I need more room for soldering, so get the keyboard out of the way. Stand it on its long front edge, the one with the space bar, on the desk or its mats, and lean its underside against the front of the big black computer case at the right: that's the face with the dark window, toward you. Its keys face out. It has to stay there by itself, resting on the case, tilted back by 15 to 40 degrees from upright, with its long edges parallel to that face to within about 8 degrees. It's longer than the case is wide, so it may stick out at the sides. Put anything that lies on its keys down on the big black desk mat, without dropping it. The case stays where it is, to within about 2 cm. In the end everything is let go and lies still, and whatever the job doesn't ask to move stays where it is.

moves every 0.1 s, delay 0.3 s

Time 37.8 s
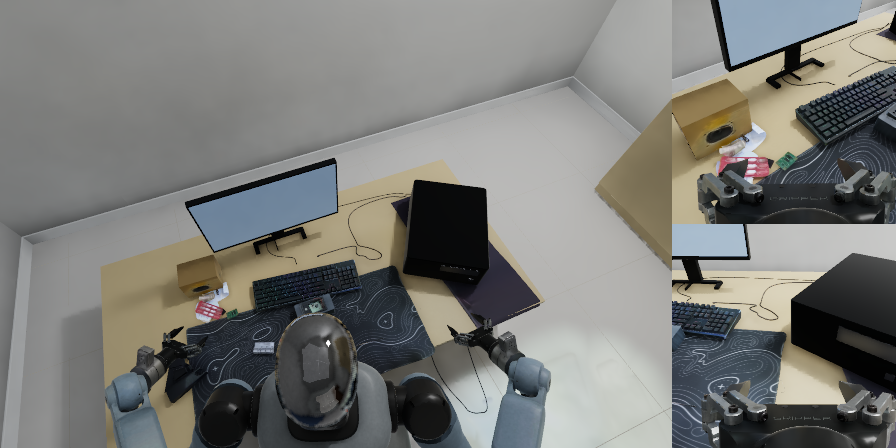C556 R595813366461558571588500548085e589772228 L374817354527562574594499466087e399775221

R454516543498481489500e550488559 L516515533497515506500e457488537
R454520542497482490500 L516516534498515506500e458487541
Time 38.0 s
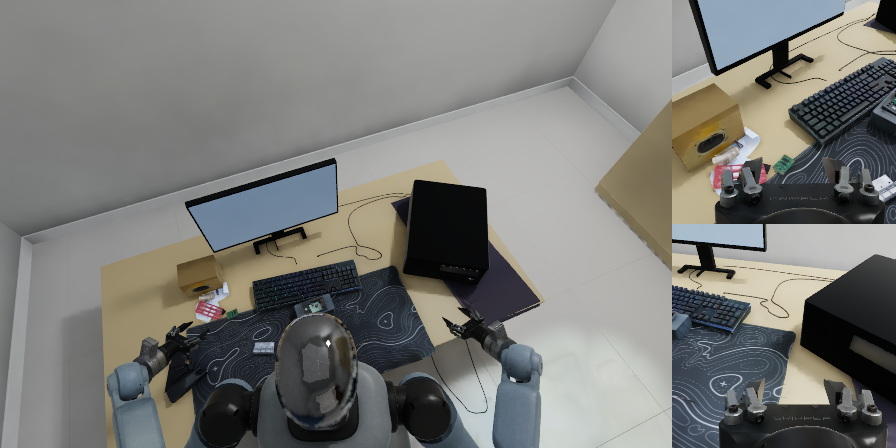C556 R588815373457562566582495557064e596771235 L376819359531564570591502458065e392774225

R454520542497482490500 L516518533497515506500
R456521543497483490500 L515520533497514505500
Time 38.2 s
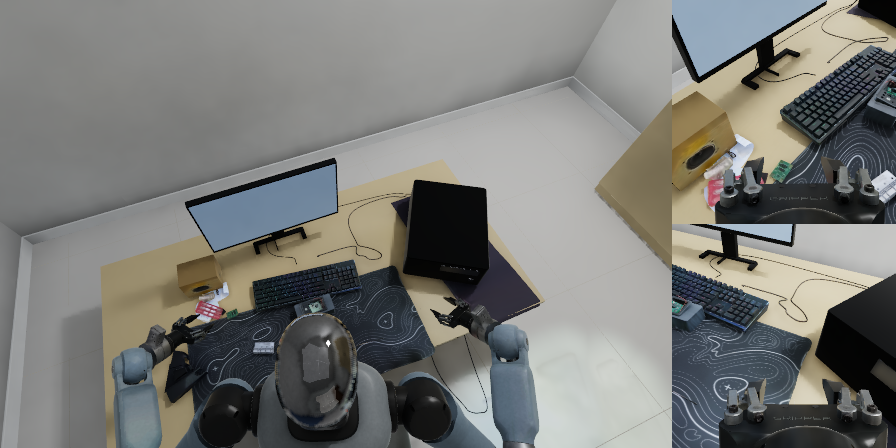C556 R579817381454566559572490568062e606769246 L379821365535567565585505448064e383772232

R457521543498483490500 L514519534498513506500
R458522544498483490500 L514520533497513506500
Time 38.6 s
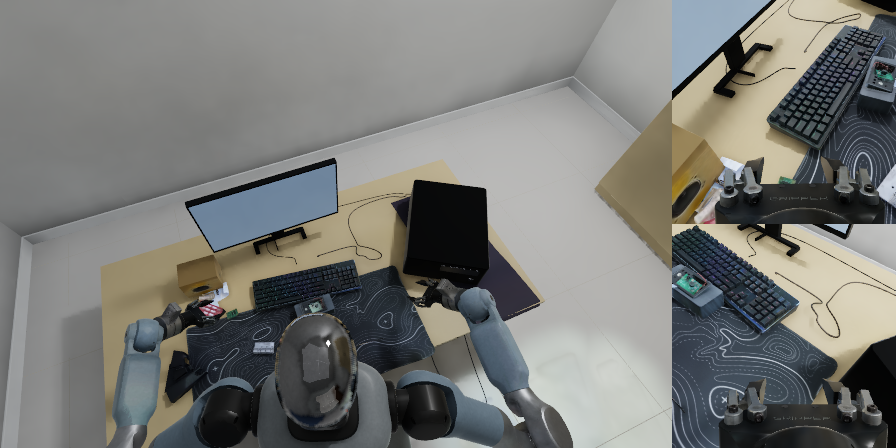C556 R559826398450575544551484585062e618766276 L386828379542573554572510431063e369768250

R456521546498483490500 L514521534497514506500
R457522546498482490500 L513520535498515506500
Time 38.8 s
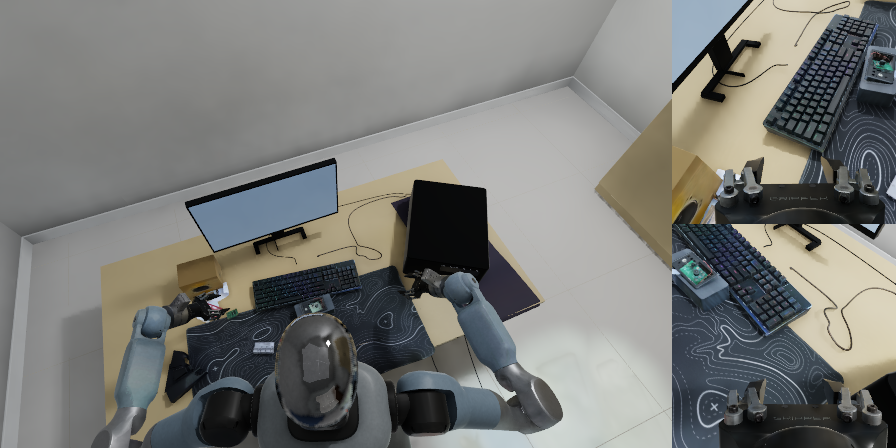C556 R550831406451579537538482590062e617769292 L389832385544575549565511425063e364766260

R458525544497481489500 L514520536498515506500
R460526544497480487500 L514522535497516506500
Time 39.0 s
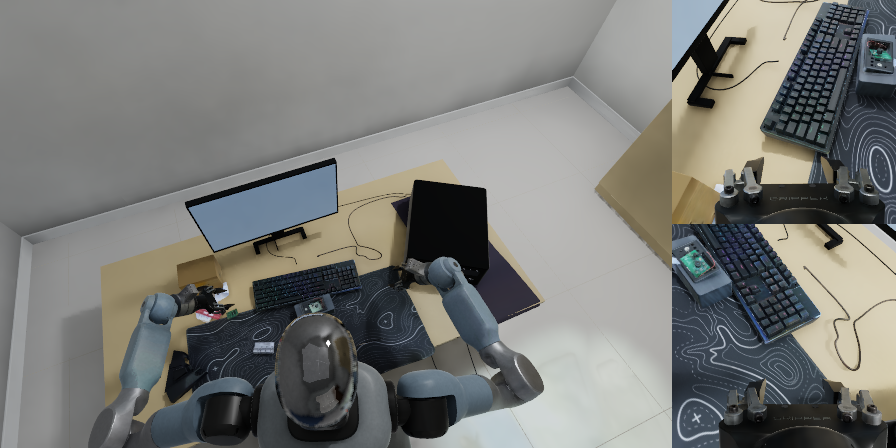C556 R541835415453583530525481595062e611773307 L391837392545579542556512418063e362767271

R462527543497479486500 L515522535497518507500
R470525536497479487500 L511520530497517507500
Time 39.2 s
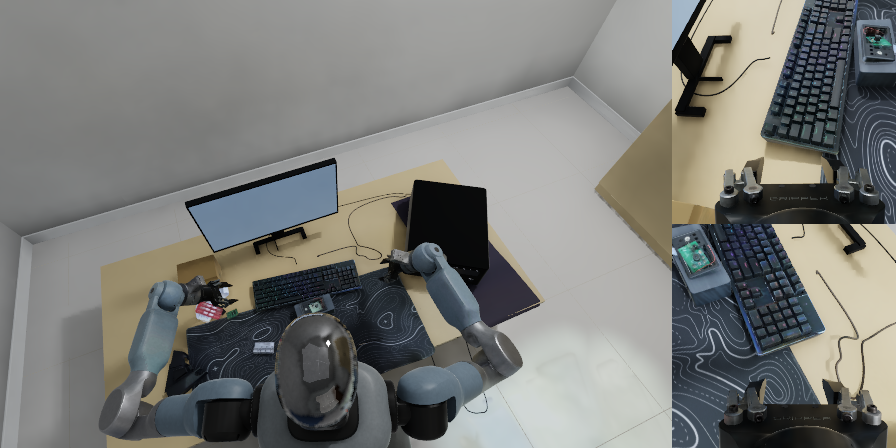C556 R533839421455586524514480597062e605775319 L393840396546581537548513413063e363769280

R479523529496480487500 L509517525497516506500
R490519520496484488500 L504514517497514506500e513491543
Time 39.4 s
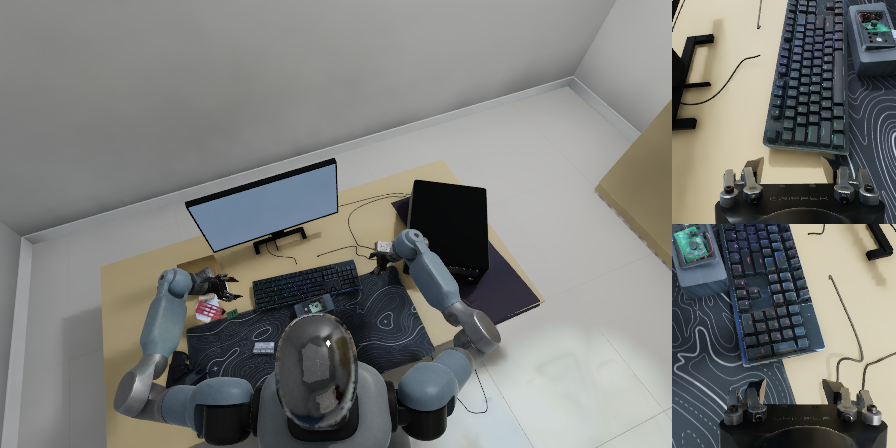C556 R521845431461591514493482598062e590775337 L397846404546585527533512406063e367773295

R494514514497486489500 L503511512497512505500e509488535
R502510508498489491500 L499507506498509505500
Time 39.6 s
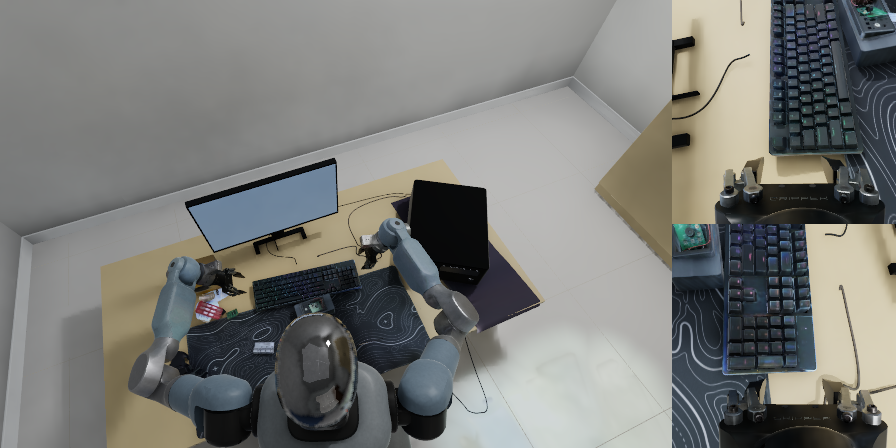C556 R514850438468594507475484596062e578772349 L399851410544587520520512403063e371774306

R503507504498491493500 L500506503498508504500
R504504501499496496500e492490508 L500503501499505502500
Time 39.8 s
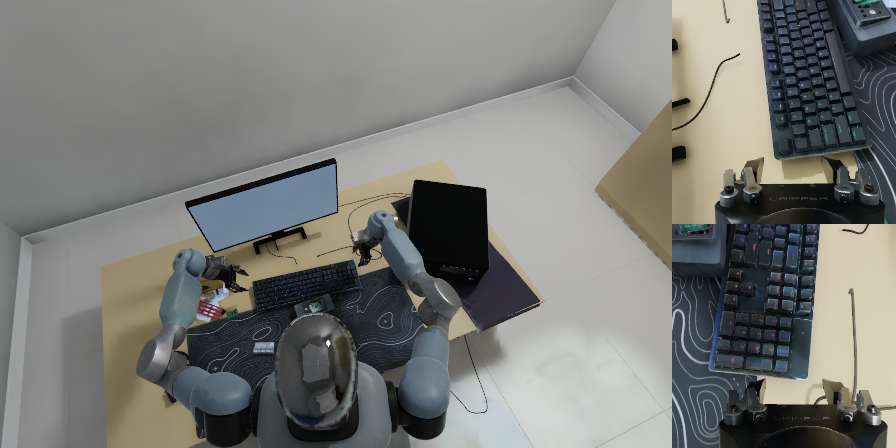C556 R510853441475597501462489592062e567768357 L401853413543589514510510401063e374773314

R504502501e501493503
R505501501
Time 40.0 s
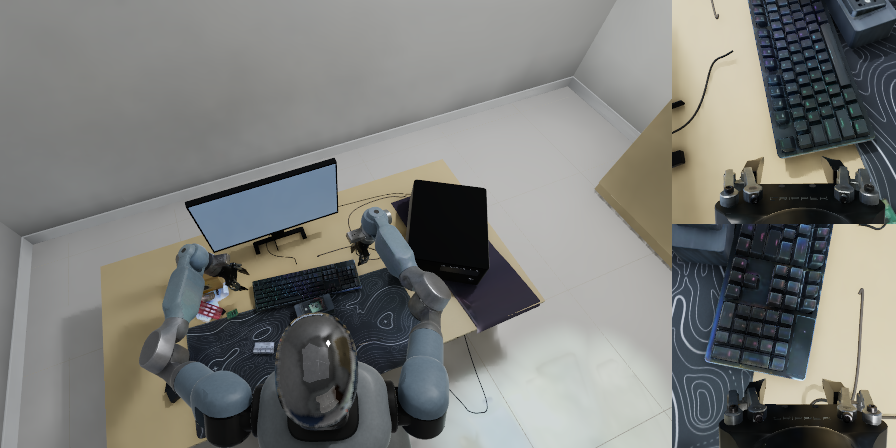C556 R510855442480598499455492589062e561765360 L401855414541591510503509400063e375772319

R503500501
hold
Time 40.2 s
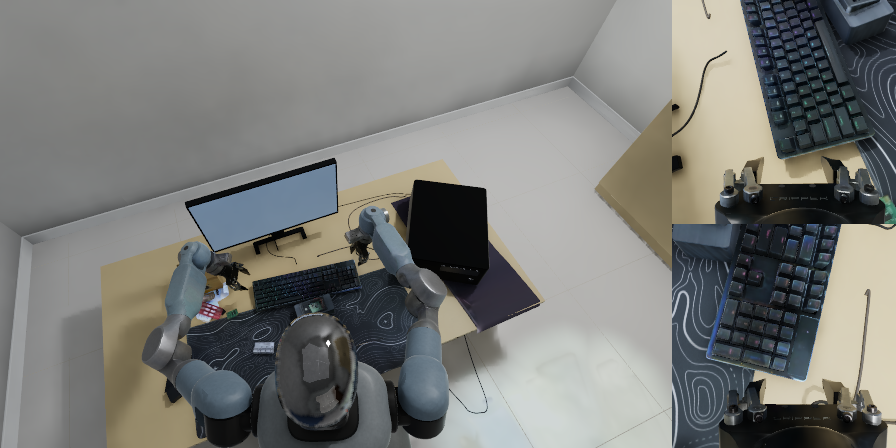C556 R509856442482598497452494588062e559764361 L401855414540591508500509400063e376771321

hold
hold
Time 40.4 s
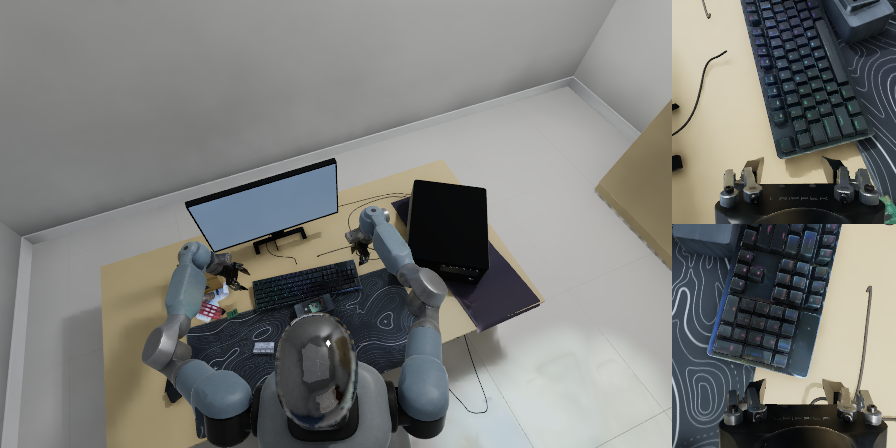C556 R510856442483598497452494588062e559763362 L401855414540591508501509400063e376771321

hold
R500510500 L501510499
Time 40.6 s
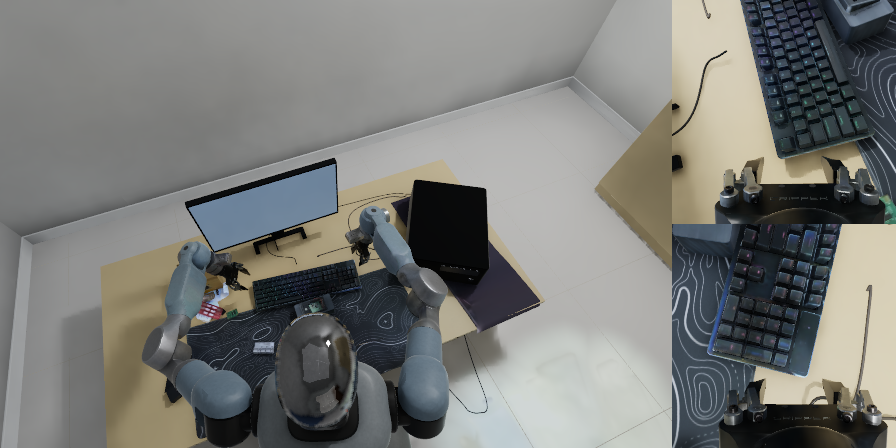C556 R510856442483598497452494588062e559763362 L401855414540591508500509400063e376771321

R499520499 L502520499
R499525495 L504525497
R499525494 L505524496
R497518493 L507518496e501500501
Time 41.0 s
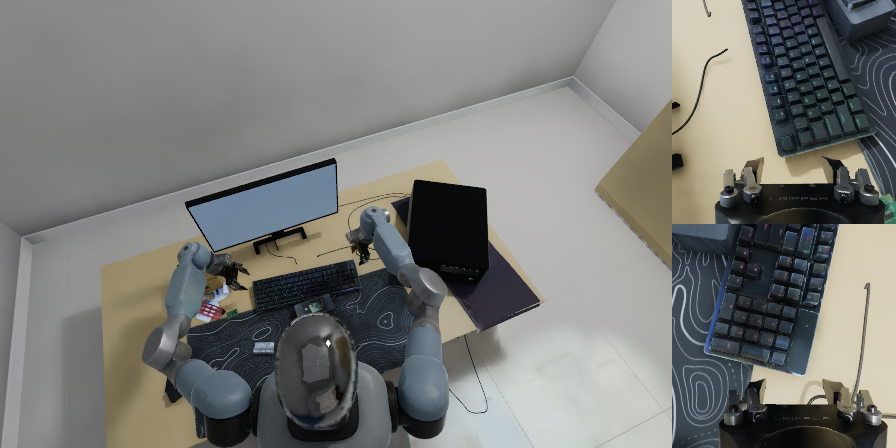C556 R510858443482598498453493588062e559764362 L401857415540591509500509400063e377772321

R495513492 L509513495e498499499
R495507493 L506507495
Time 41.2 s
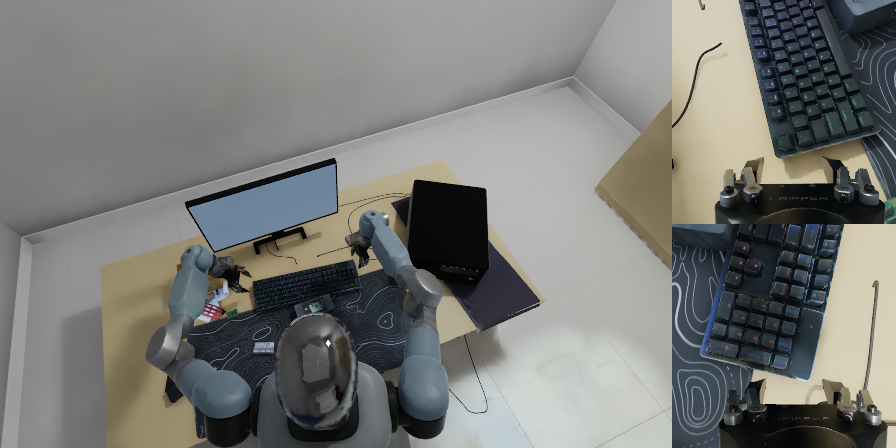C556 R510862442482598498453493588062e557765361 L401862414540591508500509400063e378773321

R495503494 L506501497
R491501495e502497501 L508500500
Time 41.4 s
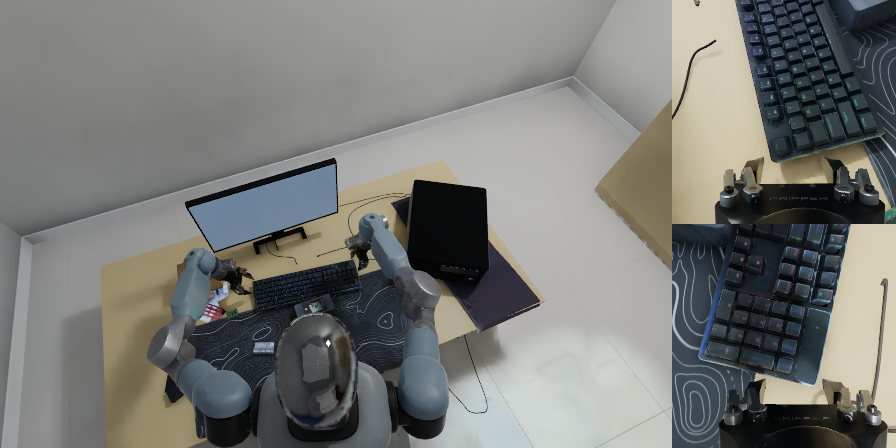C556 R510866441482598498453494588062e556766361 L403865413540591508500509400063e378773321

R488501496e498496503 L509500503
R487500498 L509500505
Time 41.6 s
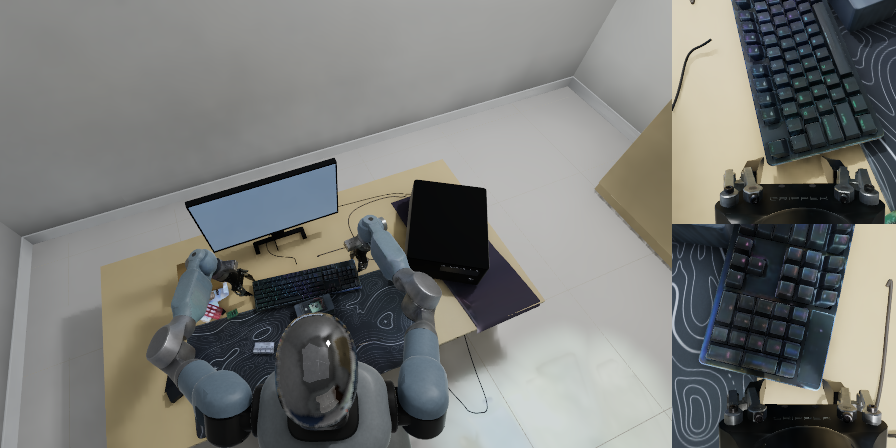C556 R509867440483599498453494588062e556767360 L404866413540591508500509400063e378773321

R485500499 L510499506
R485494500 L509493507e498493506
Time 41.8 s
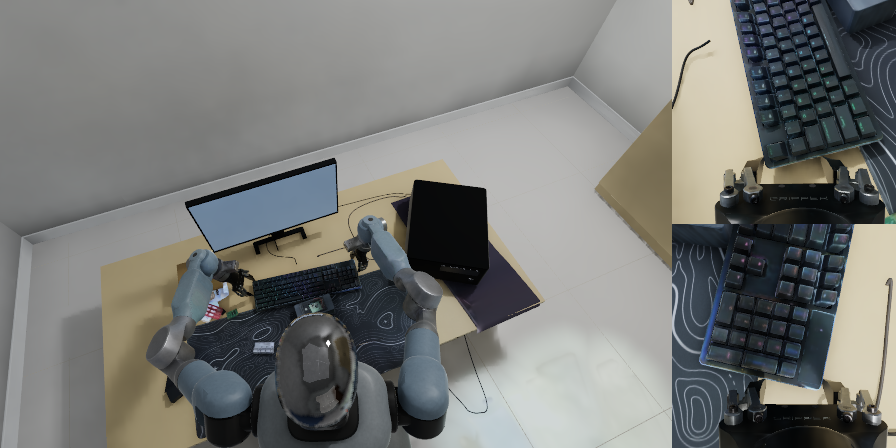C556 R509867440484599499454494588062e557766360 L405866412539592508501508400063e378773321

R485489501500498502500 L508488508e496490505
R485481501500498503500 L508480507
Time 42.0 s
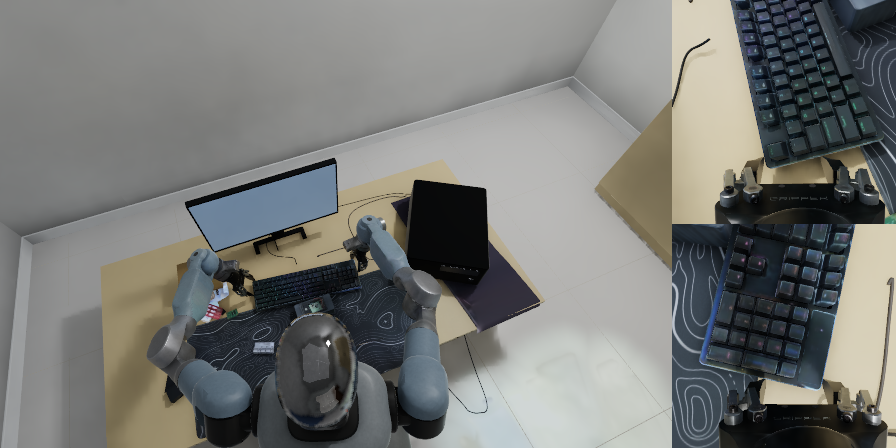C556 R509867440485599498454494588062e556766361 L404866413539592507501508400063e378773321

R486474502500498503500 L509473507
R487481502 L511480507
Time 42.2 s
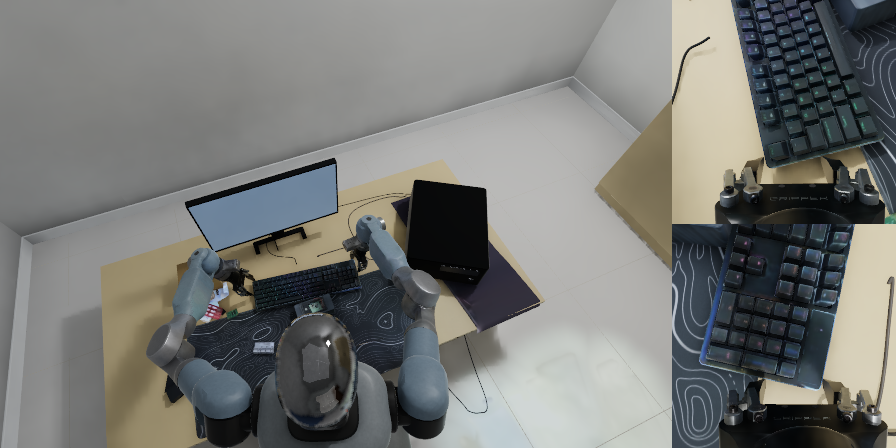C556 R509867440485599498454495588062e556765361 L404866413538592507501507400063e378772322

R487490501 L511489507
R488496499 L511494505
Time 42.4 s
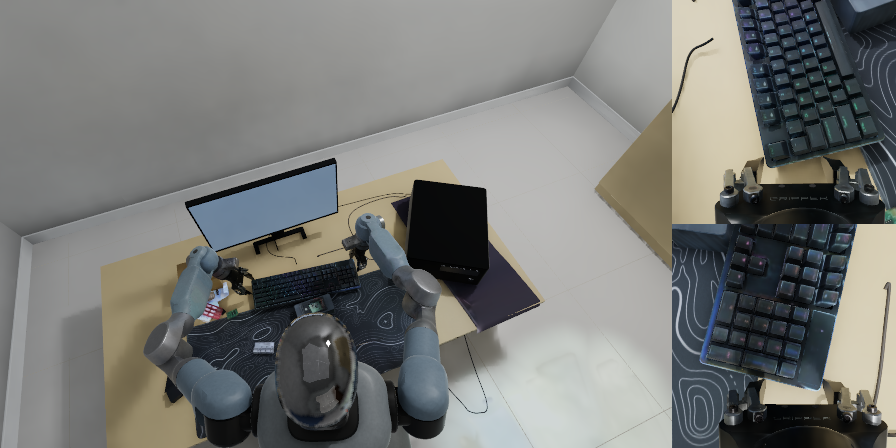C556 R509863440485599497453495588062e557764362 L404863413537593506501506400063e377770322

R488496499 L511494505
R488496499 L511494505
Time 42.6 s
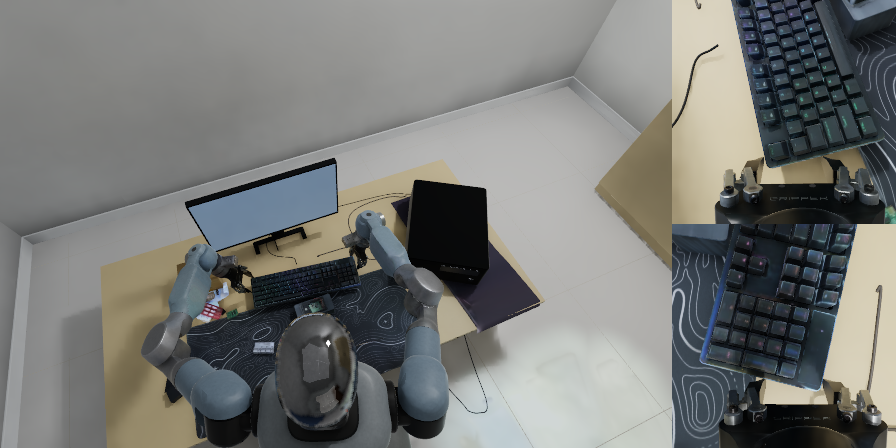C556 R509861441485599497453495588062e558763362 L404861414537592507501507400063e376769322

R488496499 L511494505
R488496499 L511494505
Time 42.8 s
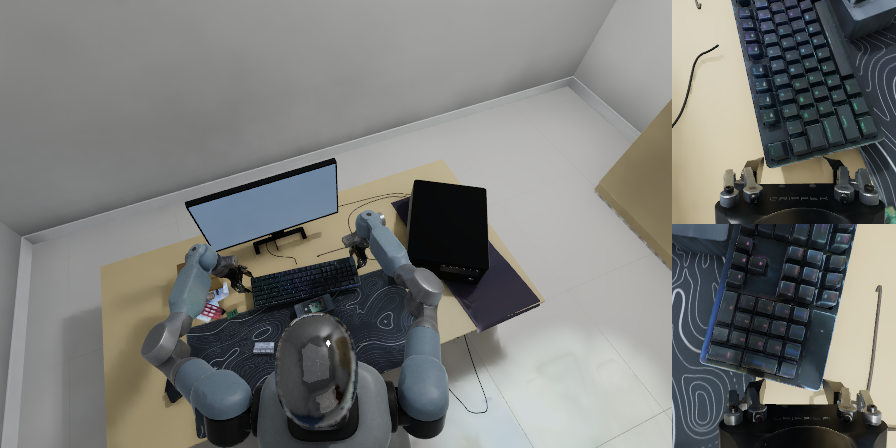C556 R509861441485599498453495588062e558763362 L404861414537592507501507400063e376769322

R488496499 L511494505
R488496499 L511494505
R488496499 L511494505
R488496499 L511494505
R488496499 L511494505
R488496499 L511494505
R488486499500499502495 L511484505501500498495
R487476499500500502495 L511474505501500498495
R493465496501501503495 L516463506502502498495
R498458491501501503495 L522457505502503497495
R514468479501503503495 L537466502502506497495
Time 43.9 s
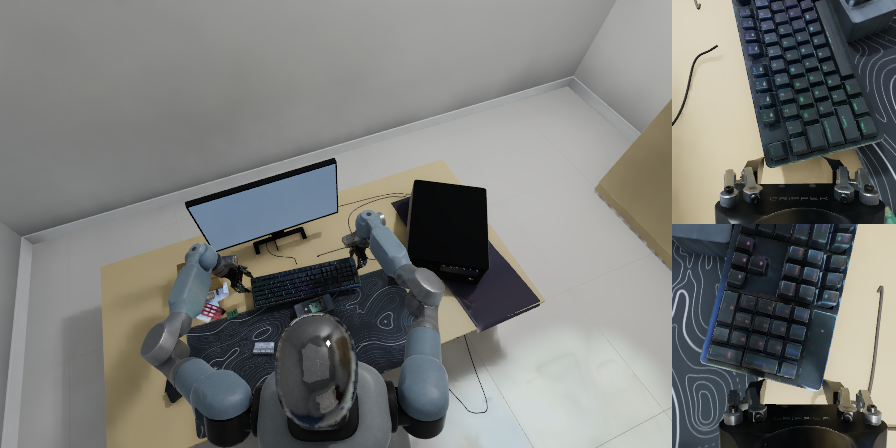C556 R509859440485599497453496588061e559763362 L404859413537593506501506400062e375769322

R524479470501505503508e557493478 L546478500502508498495e499491506
R531489462502505503500e562494469 L554487497503510498508e500494506
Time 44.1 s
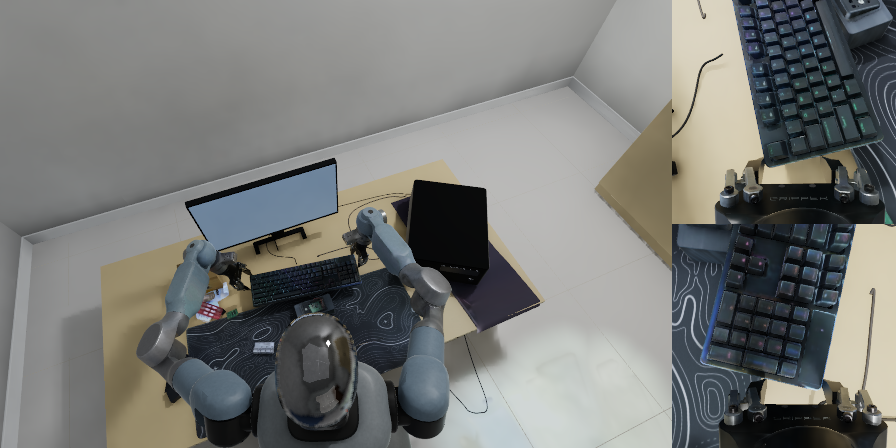C556 R511852439485599498455495589060e565762361 L405852413537593506501506400061e374767321

R533492462504505502500 L555490496505510498500
R532491462505505502500 L556490495507509499500
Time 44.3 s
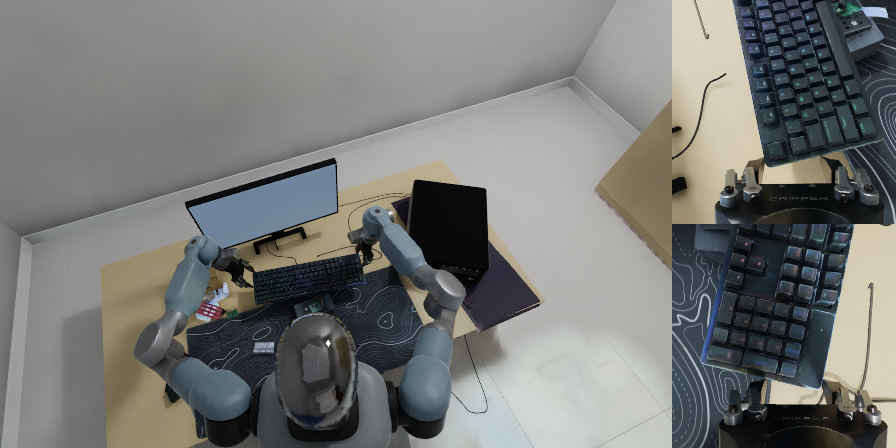C556 R517847435484599499459494591060e575760357 L410847413538592505497507400061e373765321

R533490463507505503500 L558490494508509499500
R534488466509505503500 L561489494509510498500
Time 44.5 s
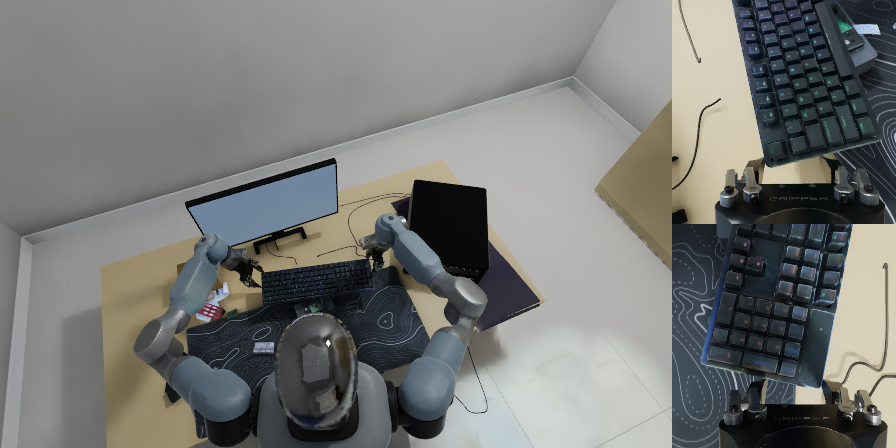C556 R527846429484599502464493593059e588759351 L419845412538592505491509401061e373764322

R535487466510505502500 L562487495510510498500
R536487469511504502500 L564486495511509498500e505505502
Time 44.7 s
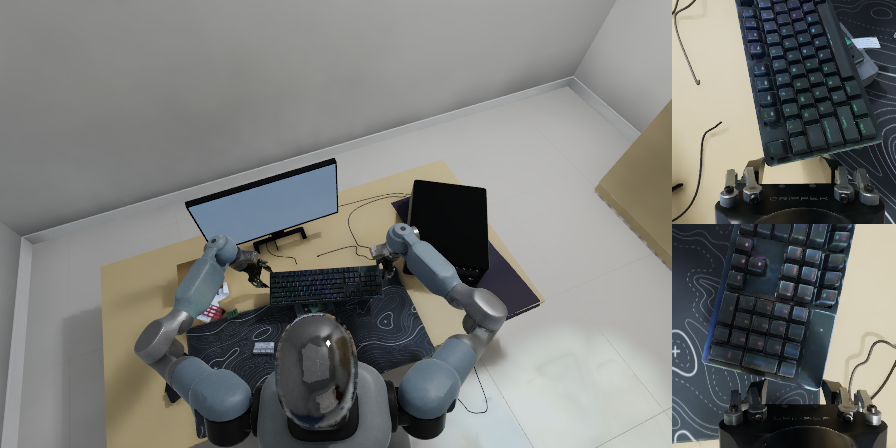C556 R536845421484599506469489595059e600758341 L428844412537592507486513402061e373765322

R538486471512504501500 L566485495512509497500
R540486474513504501500 L568485496513509497500
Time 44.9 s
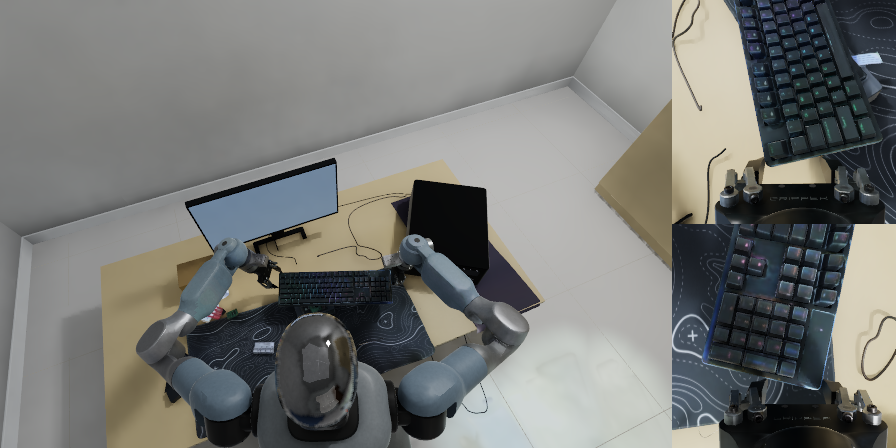C556 R546843415484598514475483595059e610756330 L438843411537592511481519404061e374766322

R540486476514504501500 L569485497514509496500
R542486480514504500500 L571484498515509496500
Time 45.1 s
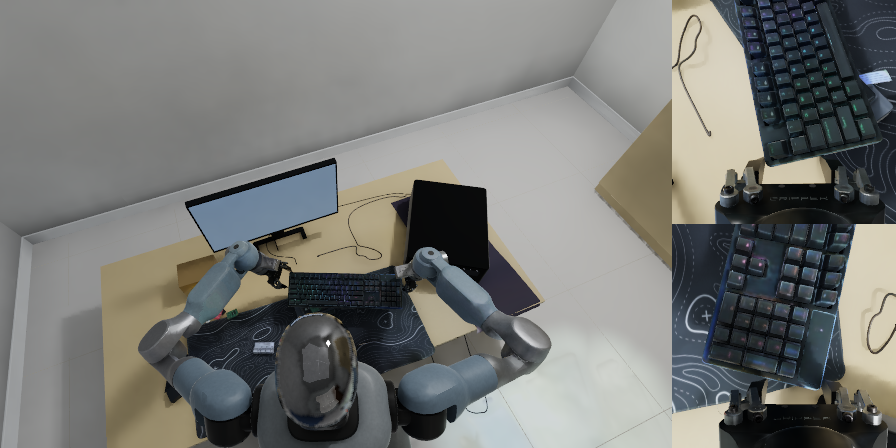C556 R554842411485597520478477595059e617752321 L445842411538592515477524406061e374767322

R542486482514503499500 L571484499515508496500
R544487488515502499500 L572483500515507495500e525523506
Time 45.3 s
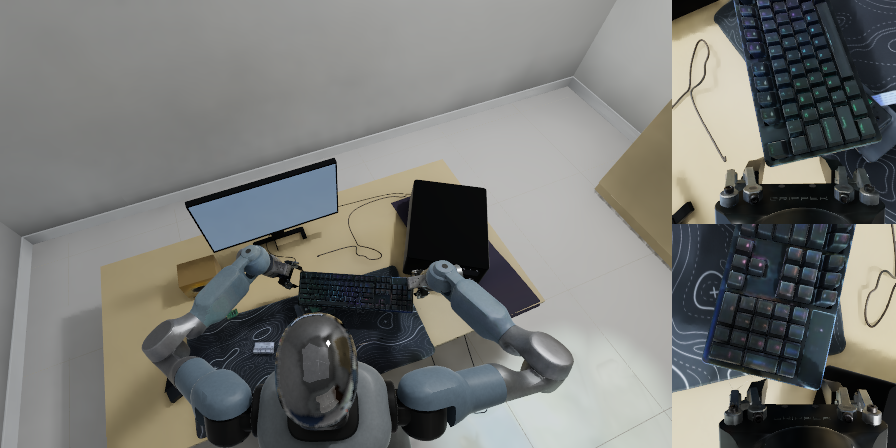C556 R568839405487594533483465592059e625743307 L459839412539589523471535411061e376769323

R544489490515502499500 L571484500515506495500e528525505
R545491495515501499500 L571485502515505494500
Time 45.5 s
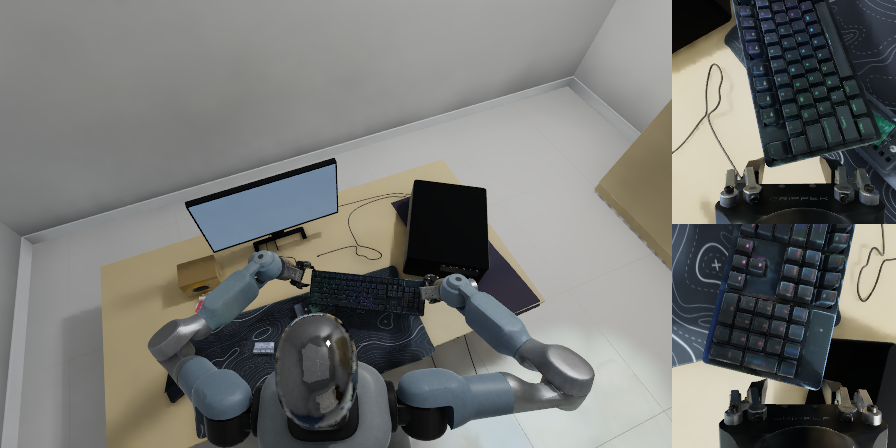C556 R579836402490590543486456589059e629733297 L471837413541586531468545417061e379772324

R545492500515500499500 L572485503516505494500
R547496506515499499500 L571489503516504495500
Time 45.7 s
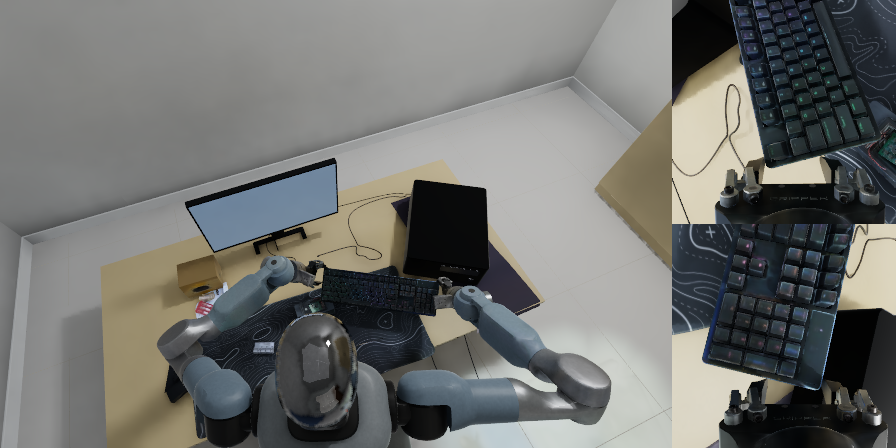C556 R590833400493584553488446583059e630724290 L482835415543582538465554423061e384776326

R550499509516499498500e499493505 L573492501516503495500
R550502513517499498500e501505509 L572497503516503494500e545528499
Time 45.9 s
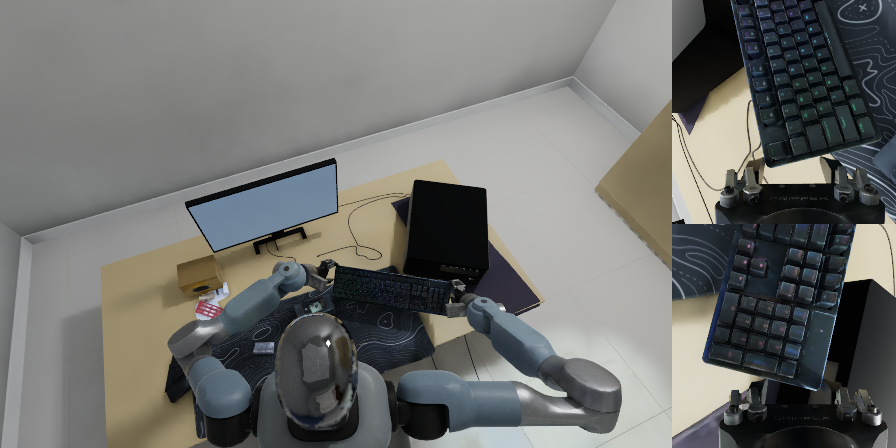C556 R601831400495578563487437577059e630717286 L494833418545576547465563431061e390780327

R549505514516499498500 L571501504516503494500e548528496
R544509516516499498500 L565506504514502495500
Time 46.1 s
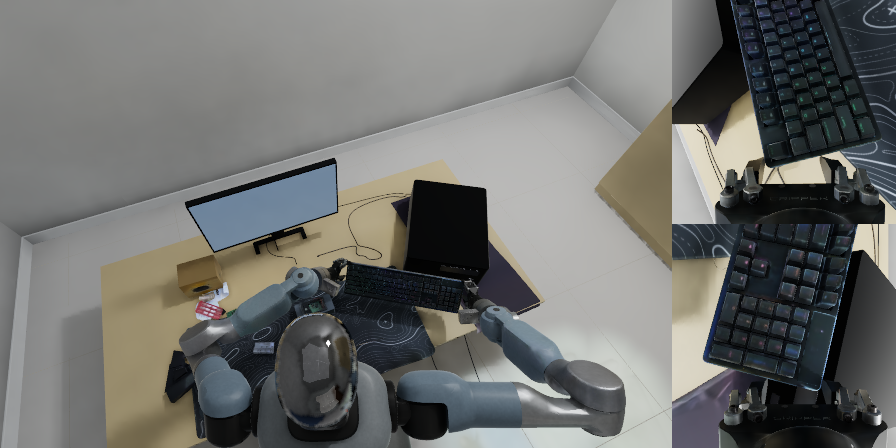C556 R612831401496570571486429569059e630714285 L506832420547569555465572440061e396784328

R541512516515498499500 L562508505514502495500
R533515514512498500500 L554511504512503496500
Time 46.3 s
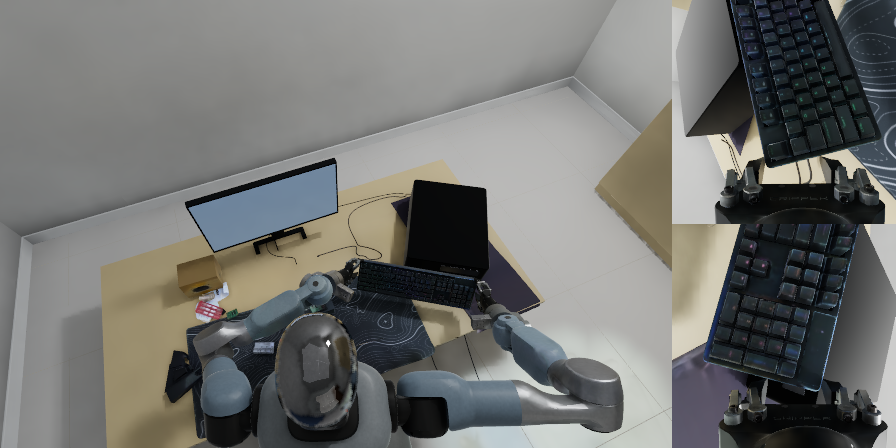C556 R624831403498561579484422560059e630715287 L518832423548560563467580449061e404789329

R529516514511499499500 L548514501510503496500
R517517512509499500500 L537514500507502497500
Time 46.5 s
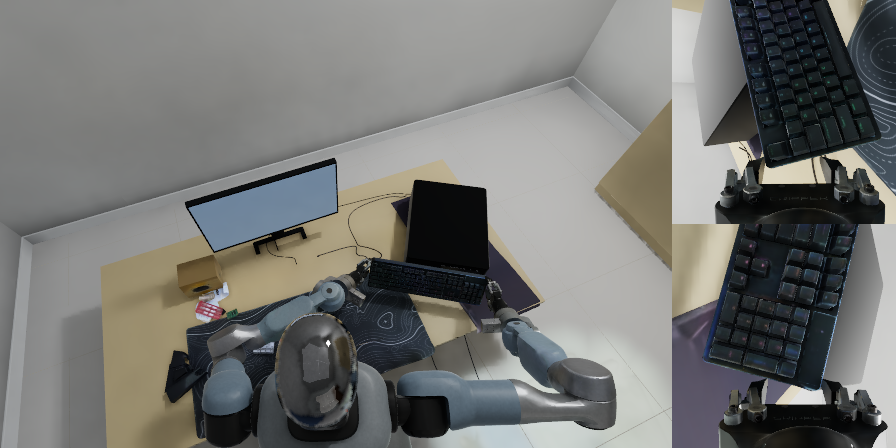C556 R635833406499552585483416552059e630721289 L528834426549552570468585458061e413793328

R509519510506499501500 L530515499504502498500
R500516507503498501500 L521511497502503498500
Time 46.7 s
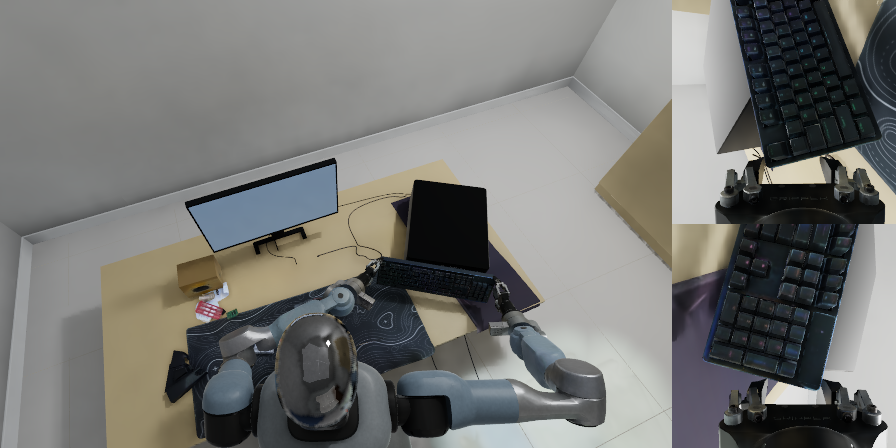C556 R643836409500545589481413545059e630729291 L536838428550545574470589466061e420795328

R495512506 L516507496501503498500
R492504506 L513500495501502498500
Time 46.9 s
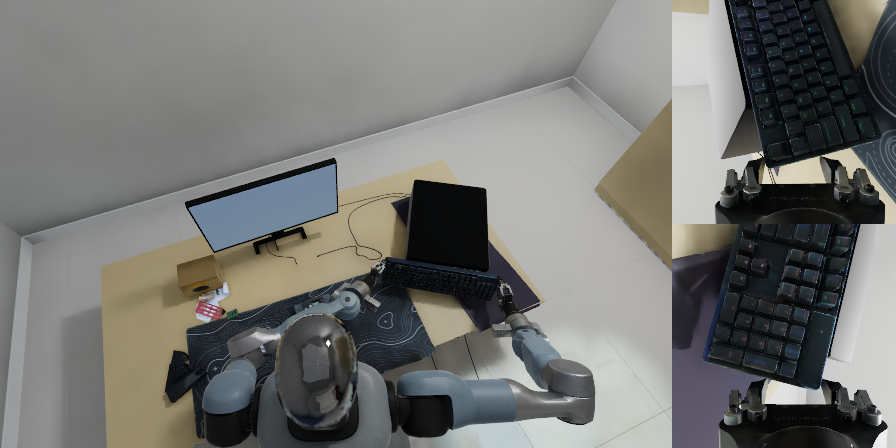C556 R647840410500541591481411540059e629736292 L540842429550542575470590469061e425796328

R491500505 L513496494
R491499504 L513495493500502498500
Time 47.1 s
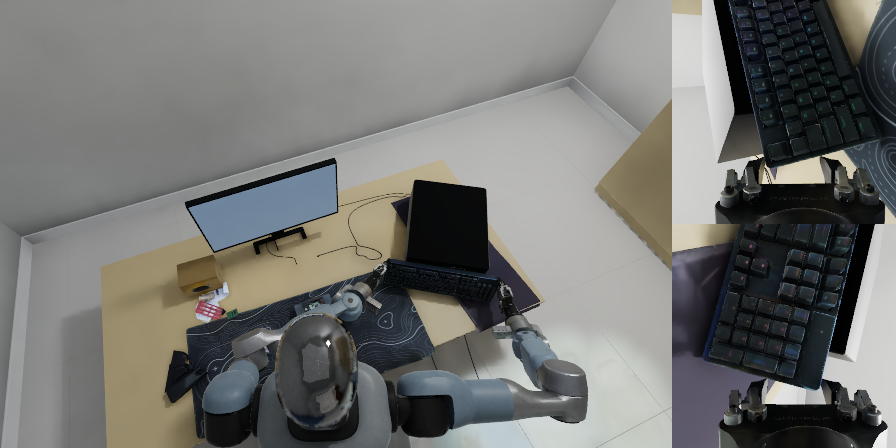C556 R648844411500540591480410540059e628741293 L542845430551541576470591470061e428797327

R491499504 L513495493500503498500
R491499504 L513495493500503498500
